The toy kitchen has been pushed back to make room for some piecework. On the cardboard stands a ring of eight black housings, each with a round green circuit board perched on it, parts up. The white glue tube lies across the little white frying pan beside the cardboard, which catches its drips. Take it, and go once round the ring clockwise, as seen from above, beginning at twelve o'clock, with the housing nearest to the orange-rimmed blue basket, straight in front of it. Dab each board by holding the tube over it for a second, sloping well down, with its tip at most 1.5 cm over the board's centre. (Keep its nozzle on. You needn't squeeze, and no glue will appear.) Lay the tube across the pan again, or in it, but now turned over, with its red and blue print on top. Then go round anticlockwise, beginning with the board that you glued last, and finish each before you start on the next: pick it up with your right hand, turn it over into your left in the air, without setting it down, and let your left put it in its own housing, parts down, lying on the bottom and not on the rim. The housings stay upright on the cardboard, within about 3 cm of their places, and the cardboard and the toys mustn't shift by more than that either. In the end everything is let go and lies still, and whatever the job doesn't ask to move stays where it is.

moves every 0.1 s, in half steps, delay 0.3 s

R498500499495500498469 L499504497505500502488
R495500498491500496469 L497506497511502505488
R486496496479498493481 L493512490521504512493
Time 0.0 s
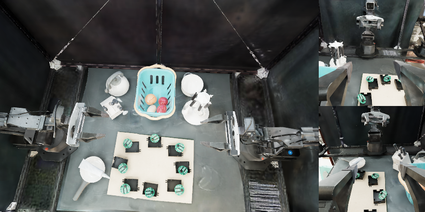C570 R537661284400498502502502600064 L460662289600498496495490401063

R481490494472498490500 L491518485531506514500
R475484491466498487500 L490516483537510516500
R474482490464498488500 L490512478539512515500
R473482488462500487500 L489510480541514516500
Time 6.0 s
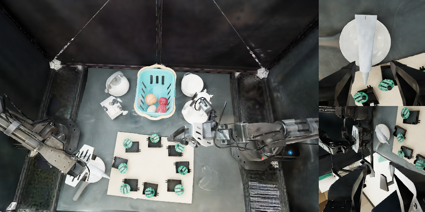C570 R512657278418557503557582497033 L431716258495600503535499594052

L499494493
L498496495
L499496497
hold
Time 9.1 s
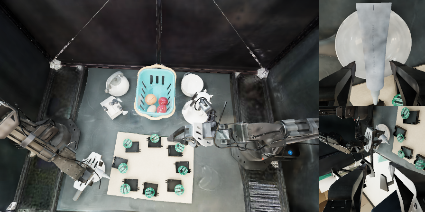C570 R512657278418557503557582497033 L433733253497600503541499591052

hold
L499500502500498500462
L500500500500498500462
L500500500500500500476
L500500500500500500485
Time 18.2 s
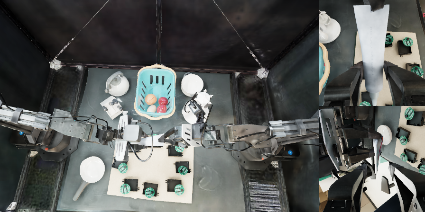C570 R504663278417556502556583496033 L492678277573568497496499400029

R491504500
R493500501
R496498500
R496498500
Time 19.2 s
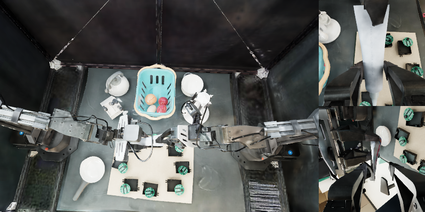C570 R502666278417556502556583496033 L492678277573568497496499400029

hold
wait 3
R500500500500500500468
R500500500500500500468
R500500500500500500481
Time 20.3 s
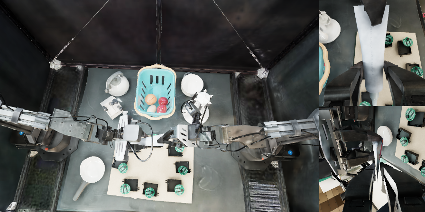C570 R502665278417556502556583496006 L492678277573568497496499400029

hold
L500498500500500500523
L500500500500500500523
L500502500500500500516
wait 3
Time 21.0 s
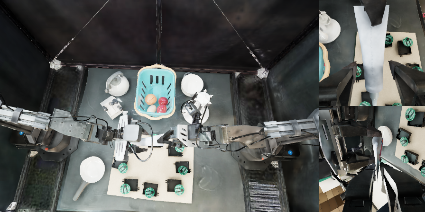C570 R502665278417556502556583496006 L492678277573568497496499400049

hold
L488492501
L479480504
L455468504
L437464505499502502500
L442474503
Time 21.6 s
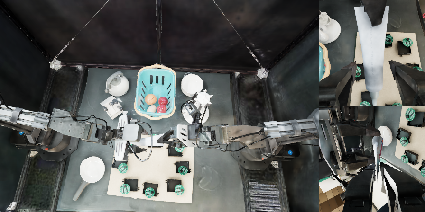C570 R502665278417556502556583496006 L492676278574568497496499400050

R502504501503500499496 L434492497498506504500
R503508503506498496496 L423506492496508505500
R505512504507496494496 L419510490496508505500
R506520507512492488496 L417518489496508505500
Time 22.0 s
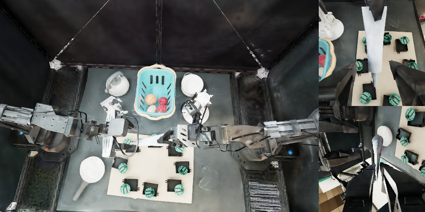C570 R502665278417556502556583496006 L483669279575567496497498400050

R507530510516490483496 L416524487496510505500
R504530511515492485496 L427524487496510505500
R505530513517488481496 L441526489498508505500
R506536516521484477496 L452526490497506507500
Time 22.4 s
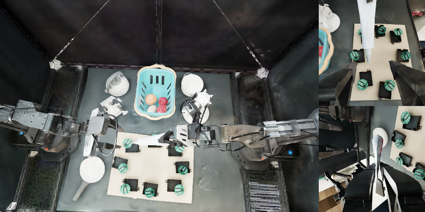C570 R503668279420560503560580503006 L469668278575566491493495400050

R509540519523482473496 L471524491499506506500
R510544517524480471496 L485520493501504507500
R510544517521478472496 L494522495501502507500
R510544517519476471496 L497520497502502505500
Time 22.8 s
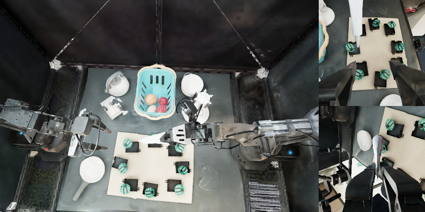C570 R504675282428569505569570518006 L459669277575565487489492401050

R507540518514476473496 L497520497502502505500
R506536516512478477496 L500518496
R504524511508484482496 L501516498
R503520508507486485496 L501510498
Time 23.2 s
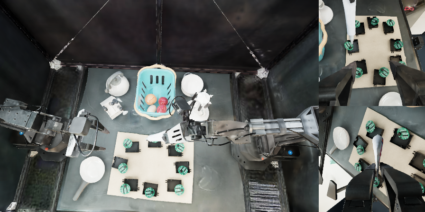C570 R507684285441581506576553537006 L458669276574566486489492401050

R501516507505488489496 L501506498
R501512507504490491496
R500510504502490490496
R498508504501492492496
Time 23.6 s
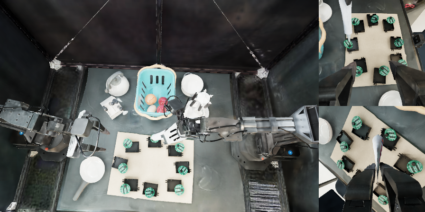C570 R508689287451587505577541548006 L458671276573567486488492401050

R498508504501492494496
R500508504502490495496
R498504504502492496496
hold
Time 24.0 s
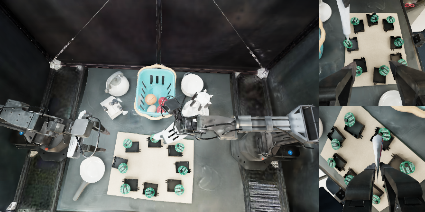C570 R509692288456590504577535554006 L458671276573567486488492401050

R496496498
R496494498
R496494498
R496496498
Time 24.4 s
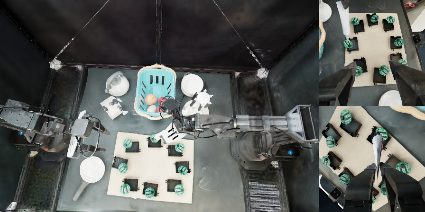C570 R510694289459591504576532557006 L458671276573567486488492401050

hold
hold
hold
hold
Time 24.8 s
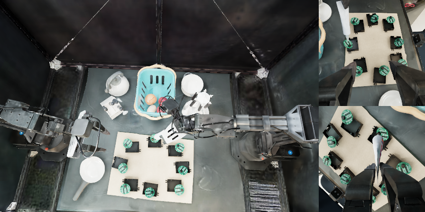C570 R509693289458591503575533557006 L458671276573567486488492401050

R500506500
R502514501
R504524502
R505530502
R508530501
R508530501
R508524501
R508524501
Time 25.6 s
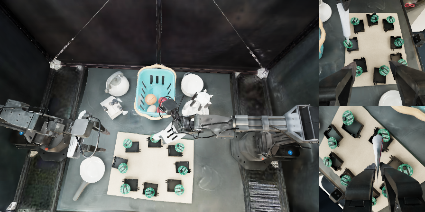C570 R508695289457590503575534557006 L458671276573567486488492401050

R511526500
R511526500
R509520500
R508514501
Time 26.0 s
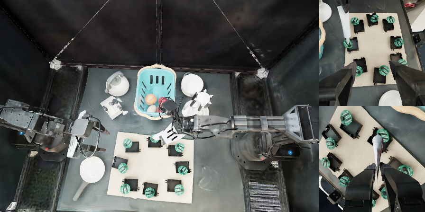C570 R508698289457590503575534557006 L458671276573567486488492401050

R508512501
R508512501
R507512499
R506510501
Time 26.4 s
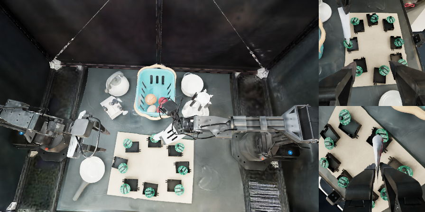C570 R509699289457590503575534557006 L458671276573567486488492401050

R504506500
hold
hold
hold
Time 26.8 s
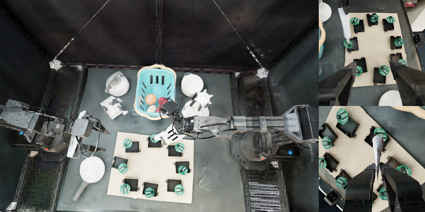C570 R509700289458591503575533557006 L458671276573567486488492401050

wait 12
R500492500
R499484502
R513472495502496501496
R522460490503492503496
R547462484505484502496
R566478475508478501496
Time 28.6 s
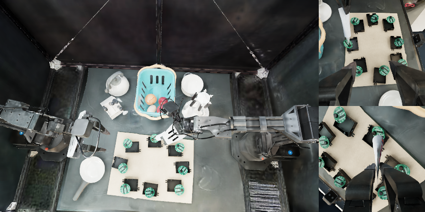C570 R511700289459591503576532557006 L458671276573567486488492401050

R570490470507478499496
R572494466506476501496
R575498470507476499496
R570500472506478501496
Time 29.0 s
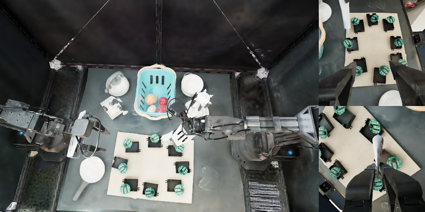C570 R519695287458591503571531564006 L458671276573567486488492401050

R554502476505482498496
R546508481505484498496
R540510483505486498496
R533510484503488499496
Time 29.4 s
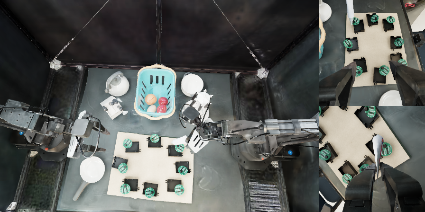C570 R531695283457590501562528573006 L458671276573567486488492401050

R528510486503490499496
R523508488503492499496
R513506490501492498496
R508510493501494498496
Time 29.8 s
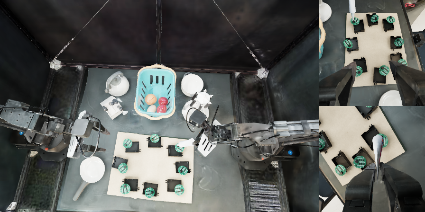C570 R538696281457590501557526578006 L458671276573567486488492401050

R507518494
R507518494
R503516493
R501514494
